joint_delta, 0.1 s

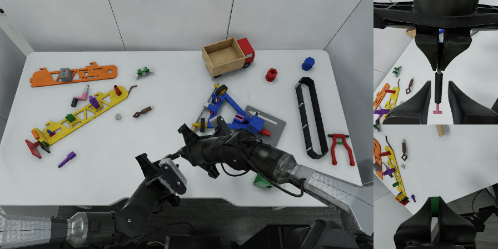R joints 53 89 -56 16 29 85, 215 19 175, 22 53 -82, -64 -55 -53, 6. L joints -82 77 -31 78 46 -78, 186 51 175, 74 -33 -59, -65 -57 -50, 26. Camera 2 -3 847, 40 2 -92, 1 -100 -2

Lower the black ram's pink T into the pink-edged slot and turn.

R500500500500500500494 L440426501399566584504
